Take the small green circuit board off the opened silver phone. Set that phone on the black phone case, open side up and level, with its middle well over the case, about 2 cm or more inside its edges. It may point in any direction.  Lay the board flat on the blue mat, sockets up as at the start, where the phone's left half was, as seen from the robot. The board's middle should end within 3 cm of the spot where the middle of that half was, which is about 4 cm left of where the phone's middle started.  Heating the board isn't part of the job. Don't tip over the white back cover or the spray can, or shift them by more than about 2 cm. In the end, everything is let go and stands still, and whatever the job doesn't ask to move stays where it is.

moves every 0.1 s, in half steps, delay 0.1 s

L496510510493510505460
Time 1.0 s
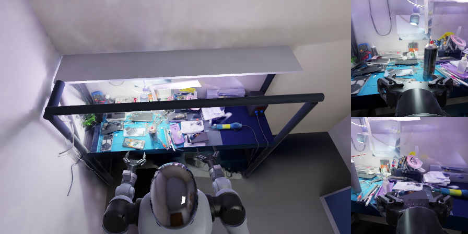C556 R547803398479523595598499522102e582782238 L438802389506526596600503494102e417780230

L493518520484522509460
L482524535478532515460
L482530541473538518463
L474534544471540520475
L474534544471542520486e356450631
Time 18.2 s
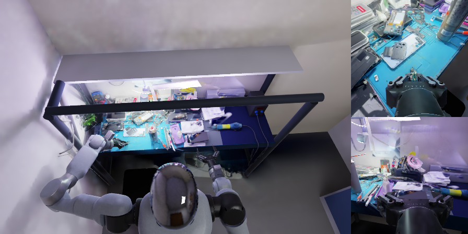C556 R547803398479523595598499522102e582782238 L414829417537582544574503433018e363741301

L509508502
L502502504
L502498504
L503498503
L503498503
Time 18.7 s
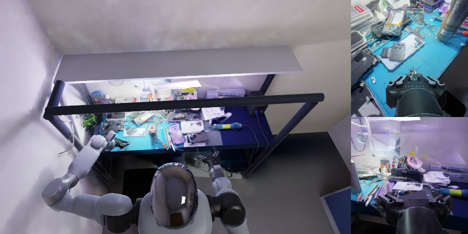C556 R547803398479523595598499522102e582782238 L415830417537582544574503432018e364742302

L503498503
L501496501
L501496501
L501498501
L501498501
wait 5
L501496501500500500533
L501494501500500500532
L501486501500500500525
L501478501500500500508
L499462499
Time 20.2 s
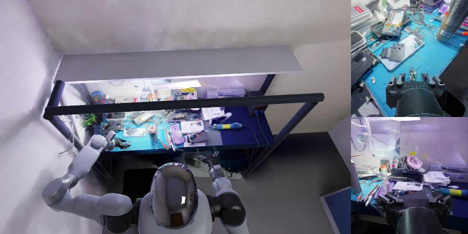C556 R547803398479523595598499522102e582782238 L415829417537582544574503433049e363741301

L497450495
L493436483
L493428475e481448470
L494438476e484452473
L496454478
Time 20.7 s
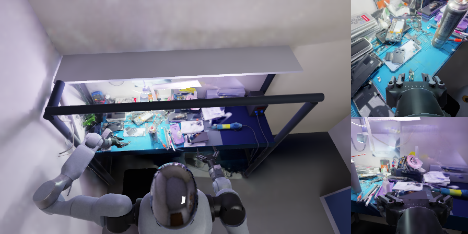C556 R547803398479523595598499522102e582782238 L413814413537581545574503433049e360734297

L501478484
L501490496
L503496500
L501496501
hold
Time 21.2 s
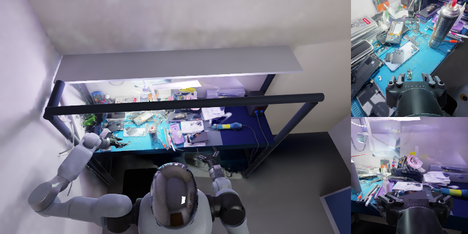C556 R547803398479523595598499522102e582782238 L413812410537582544574503433049e359730294

hold
hold
hold
hold
hold
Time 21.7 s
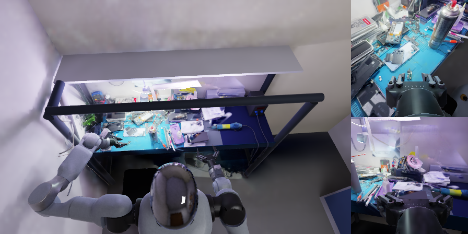C556 R547803398479523595598499522102e582782238 L413811411537582544574503433049e359730294

hold
hold
hold
hold
hold
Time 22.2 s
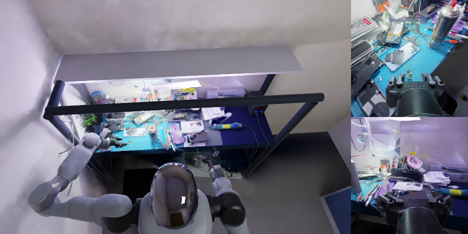C556 R547803398479523595598499522102e582782238 L413811411537582544574503433049e359730294

done
